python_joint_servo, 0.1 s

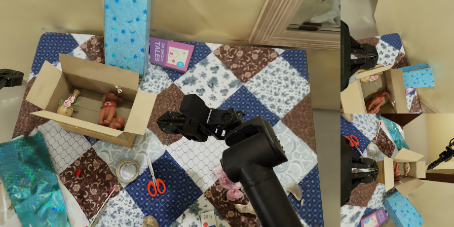R joints -14 -13 28 -93 14 29 56, 441 42 216, 19 76 -62, 97 -25 0, 0. L joints -16 38 7 -87 -4 55 -52, 535 471 265, 58 -21 -79, -35 -94 -1, 0. Camera 175 -10 1011, 35 3 -94, 9 -100 0
right.servo_j([-0.248, -0.231, 0.496, -1.624, 0.252, 0.498, 0.984])
right.gripper.move(0.000)
left.servo_j([-0.278, 0.671, 0.120, -1.517, -0.063, 0.958, -0.900])
left.gripper.move(0.000)

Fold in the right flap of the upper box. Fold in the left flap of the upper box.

right.servo_j([-0.281, -0.173, 0.534, -1.499, 0.263, 0.440, 0.939])
left.servo_j([-0.265, 0.644, 0.116, -1.491, -0.066, 0.927, -0.878])
